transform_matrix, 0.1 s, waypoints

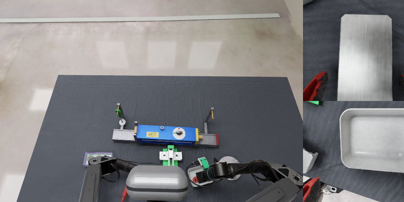R 209 -244 128, 4 15 -99, 25 -96 -14, 90. L 175 -75 49, -14 -49 -86, -96 28 0, 70. Camera 62 -3 1261, 48 2 -88, -1 -100 -2
right matrix: 0.966 0.254 0.042 0.209 0.245 -0.957 0.154 -0.244 0.079 -0.139 -0.987 0.128; gripper: 0.090
left matrix: -0.240 -0.961 -0.135 0.175 -0.829 0.276 -0.486 -0.075 0.505 -0.005 -0.863 0.049; gripper: 0.070

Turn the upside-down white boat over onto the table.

left matrix: -0.244 -0.961 -0.132 0.175 -0.829 0.278 -0.485 -0.076 0.503 -0.009 -0.864 0.048; gripper: 0.009
